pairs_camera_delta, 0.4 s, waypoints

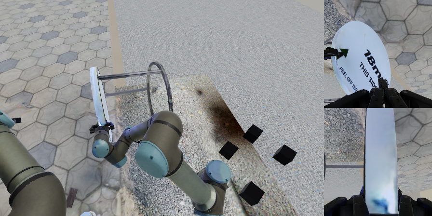R -378 96 1031, -31 -32 90, -95 16 -27, 47. L -658 56 736, 21 -9 97, -96 -22 19, 1. Camera 1321, 0 -63 -77

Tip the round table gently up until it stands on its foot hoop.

R: position x=+3 y=+14 z=-1 rotation rx=+1.3 ry=-0.2 rz=+0.3 grip=-2 | L: position x=+0 y=+0 z=+0 rotation rx=+0.0 ry=+0.0 rz=-0.1 grip=-1
